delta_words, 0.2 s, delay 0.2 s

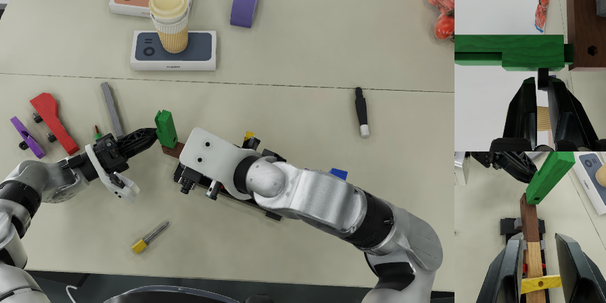R -32 524 231, -57 63 53, 42 -32 85, 23. L -128 599 301, 86 0 50, 0 100 0, 8. Camera 683, 0 91 41, 100 0 0

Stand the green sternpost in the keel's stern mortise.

R right 0 open 1 L right 2 down 7 near 1 tipleft 1 close 8
